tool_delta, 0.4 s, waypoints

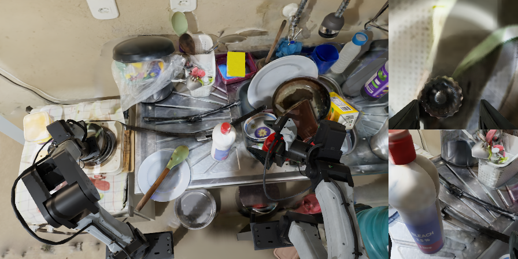R 180 696 278, -77 35 52, 57 2 82, 97. L -403 905 316, -12 92 37, 94 -1 35, 49. Camera 884, -1 92 40, 100 1 0

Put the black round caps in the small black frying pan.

R500500500500500500501 L512482428500507501501
